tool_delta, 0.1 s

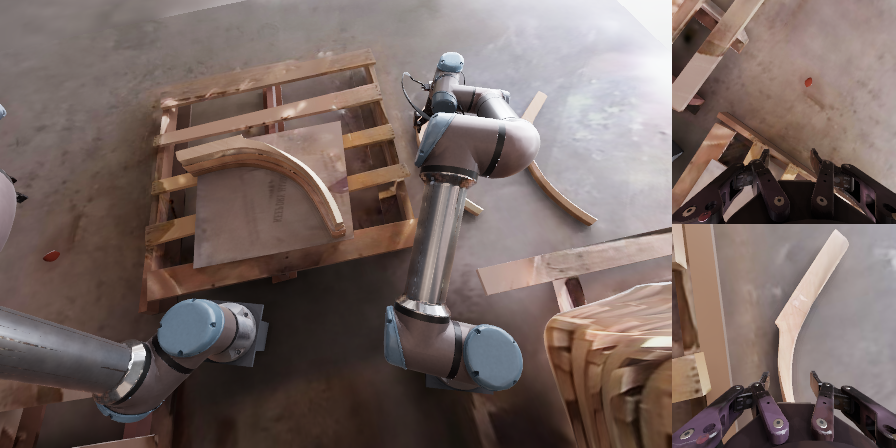R 323 990 826, -1 100 -1, 100 1 1, 66. L -883 654 394, -2 100 5, -68 -6 73, 67. Camera 1079, -5 92 39, 100 5 0

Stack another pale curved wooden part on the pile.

R498498533501501499501 L500500500500500500499
